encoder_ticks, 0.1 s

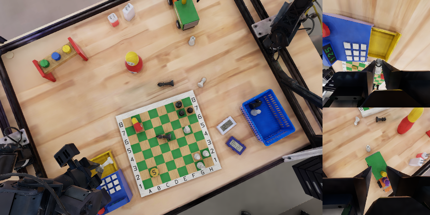R joints -57 101 78 -73 -25 -115, 211 -239 126, -29 32 -90, 56 82 11, 34. L joints -37 78 47 -44 -10 129, -136 229 82, -1 -31 -95, 97 24 -9, 14. Camera -115 16 704, 10 -5 -99, -42 -91 0
1402,3197,2940,1220,1764,739,34,1626,2939,2580,1546,1931,3520,14

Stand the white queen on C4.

1418,3109,2812,1302,1731,818,34,1670,2990,2640,1517,1979,3507,0
